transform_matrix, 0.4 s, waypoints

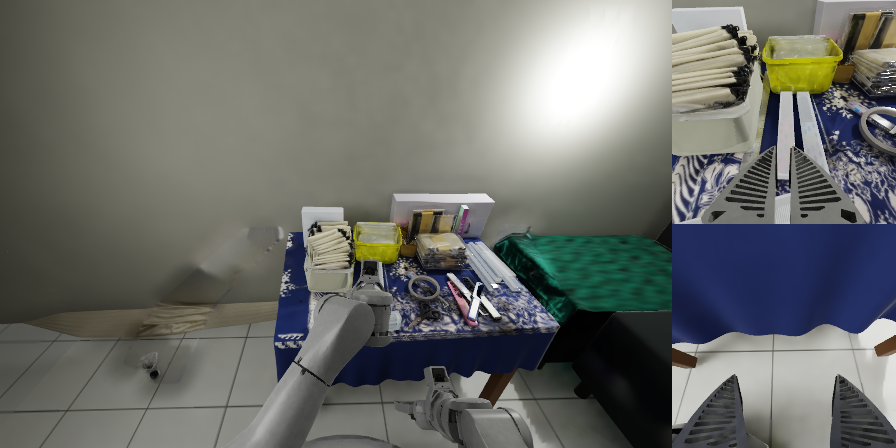R 417 -217 -217, 49 2 -87, 0 -100 -3, 119. L 605 -69 40, 76 -8 -64, -12 -99 -1, 17. Base. Camera 41 26 633, 85 -1 -53, -2 -100 0
right matrix: 0.874 -0.001 0.486 0.417 -0.015 -1.000 0.025 -0.217 0.486 -0.029 -0.874 -0.217; gripper: 0.119
left matrix: 0.636 -0.117 0.762 0.605 -0.083 -0.993 -0.084 -0.069 0.767 -0.010 -0.642 0.040; gripper: 0.017
base: 0.000 0.000 0.000

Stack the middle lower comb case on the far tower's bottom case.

right matrix: 0.874 -0.001 0.485 0.416 -0.015 -1.000 0.025 -0.217 0.485 -0.029 -0.874 -0.217
left matrix: 0.636 -0.118 0.762 0.605 -0.078 -0.993 -0.089 -0.072 0.768 -0.002 -0.641 0.040; gripper: 0.033
